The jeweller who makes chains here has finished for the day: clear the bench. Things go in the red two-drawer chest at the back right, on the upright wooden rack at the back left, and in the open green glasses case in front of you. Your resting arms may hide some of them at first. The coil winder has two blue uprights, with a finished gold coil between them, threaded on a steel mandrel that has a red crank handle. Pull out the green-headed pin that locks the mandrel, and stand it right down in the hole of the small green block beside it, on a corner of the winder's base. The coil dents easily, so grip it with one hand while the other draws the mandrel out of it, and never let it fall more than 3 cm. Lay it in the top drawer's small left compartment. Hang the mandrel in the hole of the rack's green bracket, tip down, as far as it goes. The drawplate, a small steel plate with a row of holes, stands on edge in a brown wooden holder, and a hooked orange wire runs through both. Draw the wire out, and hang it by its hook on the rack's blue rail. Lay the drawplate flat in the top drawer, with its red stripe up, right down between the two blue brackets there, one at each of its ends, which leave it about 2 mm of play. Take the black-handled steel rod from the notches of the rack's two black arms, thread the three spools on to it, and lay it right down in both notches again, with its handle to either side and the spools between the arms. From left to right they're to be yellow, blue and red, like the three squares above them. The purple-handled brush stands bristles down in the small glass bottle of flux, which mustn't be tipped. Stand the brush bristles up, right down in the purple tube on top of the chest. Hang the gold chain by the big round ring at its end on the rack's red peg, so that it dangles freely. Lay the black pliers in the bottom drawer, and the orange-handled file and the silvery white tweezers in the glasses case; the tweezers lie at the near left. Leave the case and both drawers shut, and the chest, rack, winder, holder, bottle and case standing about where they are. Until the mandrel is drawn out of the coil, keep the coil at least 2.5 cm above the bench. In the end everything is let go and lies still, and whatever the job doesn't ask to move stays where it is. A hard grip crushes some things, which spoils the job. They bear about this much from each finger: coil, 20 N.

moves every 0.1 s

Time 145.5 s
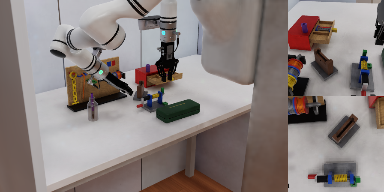C522 R519615568500600500583500556021e570536579 L484621555553567552570500428025e474548476

hold
hold
hold
R495512508
R490523515
R493527511
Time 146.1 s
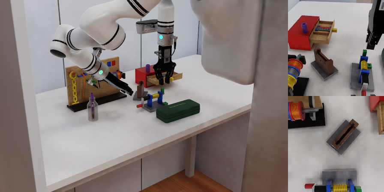C522 R516620572499600501583500556021e569536579 L484621555553567552570500428025e474548476

R496525503
R498518498
R500511499e498497500
R500505499499500500489e498494503
R499502501499500500489
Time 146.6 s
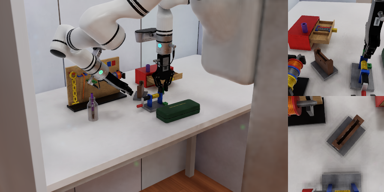C522 R516627572500600500583500556014e568536577 L484621555553567552570500428025e474548476

R499501502500500500483
R500501500500500500489
R500500499500500500491
R500500499500500500491
R500500499500500500491
R500494500
R499488501
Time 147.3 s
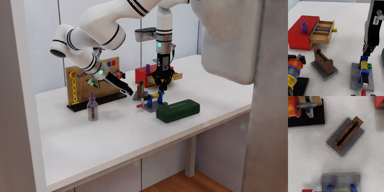C522 R516626572500600500583500556010e568536578 L484621555553567552570500428025e474548476

R499485502
R499484501
R504491494
R508498487e504498507
R509508488e504501504
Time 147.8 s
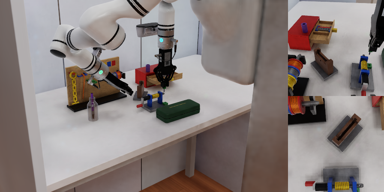C522 R517622569500600500583500556010e569534580 L484621555553567552570500428025e474548476

R504512494
R502513497
R501512497
R501510499
R501508500
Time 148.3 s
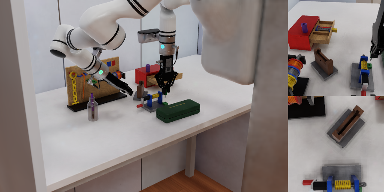C522 R518627568500600500583500556010e569536579 L484621555553567552570500428025e474548476

R500507500e498497501
R500507500e498496501
R499506500
R499506501
R500504500
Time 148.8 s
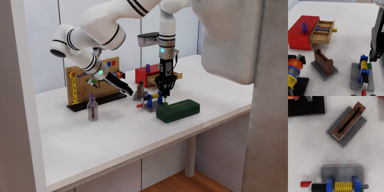C522 R518630568500600500583500556010e569536579 L484621555553567552570500428025e474548476

hold
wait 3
R500501500
R500502500
R500503500
R500504500
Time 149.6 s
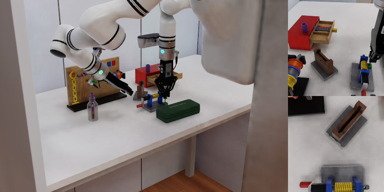C522 R518631568500600500583500556010e569536578 L484621555553567552570500428025e474548476

R500505500
R500505500
R500506500e499496502
R500506500e499496502
R499505500
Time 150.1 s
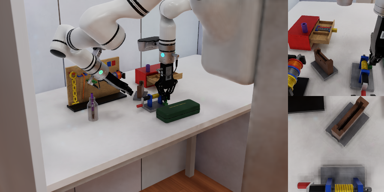C522 R518634567500600500583500556010e568536578 L484621555553567552570500428025e474548476

R499504501
R500502500
hold
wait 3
R500500500500500501514 L505502501496504505500
R500500500500500501509 L509503502493507509500
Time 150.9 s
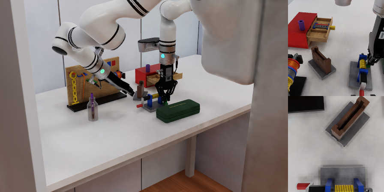C522 R518635567499600500583501556015e568536578 L486622555552571547568499426025e473548476

R499485500500499500507 L509503503493509511500
R499471501 L507503502493508510500
R498470500499498501500 L505502502494506508500
R499480503499492504510 L506502503494507509500
R499486503498485506510 L508504503492508511500
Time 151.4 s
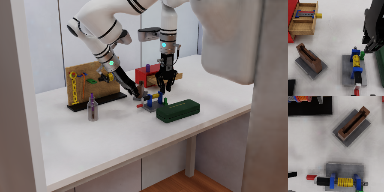C522 R518625567496600498577504564024e571532583 L490624556544584531559499419025e472546481

R500491504497483506506e516494519 L506501504496506508500
R500494505497484507500e517495518 L502499502499503503500
R499495505498484507500 L498501499
R500496505498484507500
R500497503498484507500
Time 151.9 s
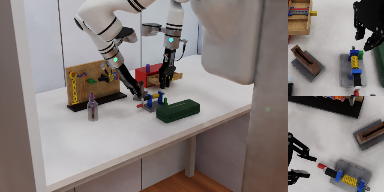C522 R517622569486599491551515585027e579531591 L492624557542587527556499417025e472545484

R501498503498484508500
R501499503499484508500
R501500503499485508500
R501500502500484508500
R501500502500484508500
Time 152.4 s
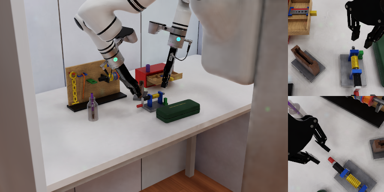C522 R517621570475596485520521596027e588532595 L491624557542587527555500417025e472545484

R501500502500485508500
R501500503500485509500
R500500502501485509500
R500500502501486509500
R500500501501485510500
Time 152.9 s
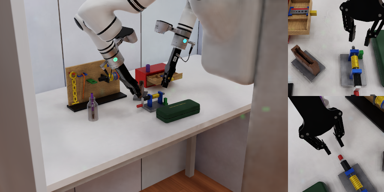C522 R516622571466591478487518597027e596534597 L491624557542587527555500417025e472545484

R501501502501486510500
R500502502502486510500
R500503502502486510500
R500504502502488510500
R500504502502489509500
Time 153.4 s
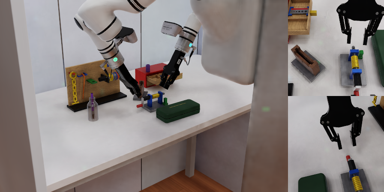C522 R516623572456586472458508591027e604538596 L491624557542587527555500417025e472545484

R500503501501492506500
R499502501500493506500
R499503499501490508500
R500504499501492507500
R500501498500497503500
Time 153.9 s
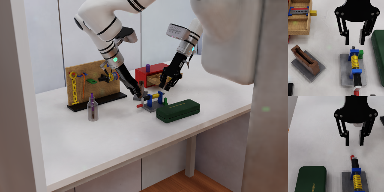C522 R516625573452581468444500583027e607541595 L491624557542587527555500417025e472545484

R499499498
R499499499
R500499499
R499498498
R499498498
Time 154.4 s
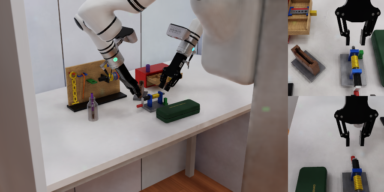C522 R516625573451581467444500583027e607541594 L491624557542587527555500417025e472545484

hold
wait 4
R492504495
R485506490
R483506485
R489504489
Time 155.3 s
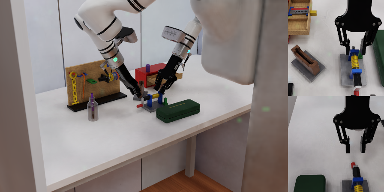C522 R511627570451581468445500583027e603543593 L491624557542587527555500417025e472545484

R493506493
R494508495
R495508494
R495507494
R496506495
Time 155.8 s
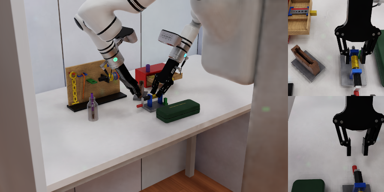C522 R508630568451581468445500584027e599544591 L491624557542587527555500417025e472545484

R497505496
R498505497
R498506497
R498504497500500500495
R498503497500500500495
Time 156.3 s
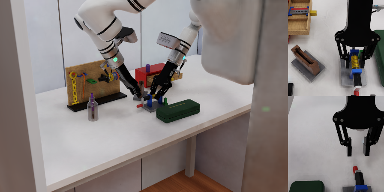C522 R507632567451581468445500584026e598545590 L491624557542587527555500417025e472545484

R500502498500500500493
R501501498500500500493
R501501498500500500493
R501501499500499499493
R500501500500500500493
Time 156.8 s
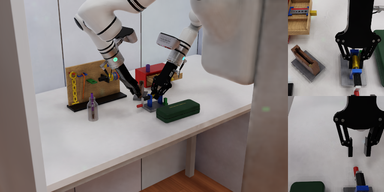C522 R507632567451581468445500584016e597545589 L491624557542587527555500417025e472545484

R500500500500500500494
R500500500500500500495
R500500500500500500495
R500500500500500500506
hold
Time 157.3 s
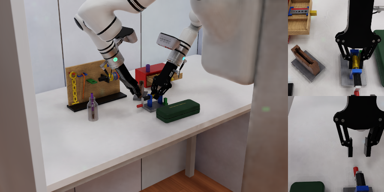C522 R507632567451581468445500584016e597546589 L491624557542587527555500417025e472545484

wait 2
L511505508
L522511515
L524516515
L518518511
L510514507
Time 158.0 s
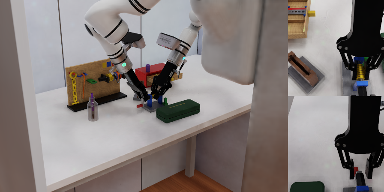C522 R507632567451581468445500584016e597546589 L498630561541587527555500417025e476548488

L508507505
L504503502501501500489
L503502501501501500489
L502502501500500500478
L501501500500500500484
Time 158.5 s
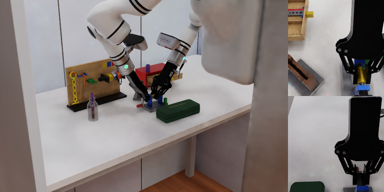C522 R507632567451581468445500584016e597546589 L500632562542587527554500416015e477548489

L501501500500500500486
L501501500500500500486
L501501500500500500486
L494501496
L487501491
L481501487
L479501485
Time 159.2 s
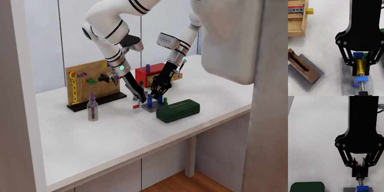C522 R506632567451581468445500584016e597546589 L496632560542586528554501416015e475548488

L480501485
L480501485
L481500486
L484500488
L488500491
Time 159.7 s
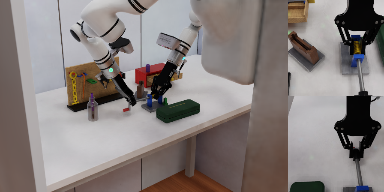C522 R507632567451581468445500584016e597546589 L487632554541587527554501416015e473546485

L493500495
L494500496
L494499495
L493499495
L494499496
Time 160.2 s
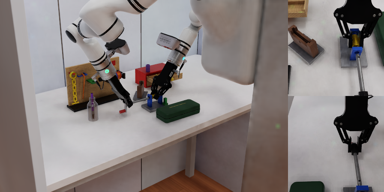C522 R507632567451581468445500584016e597546589 L484632552541587527554500416015e472545484

L495499497
L496498498
L496498498
L497498499
L499499500
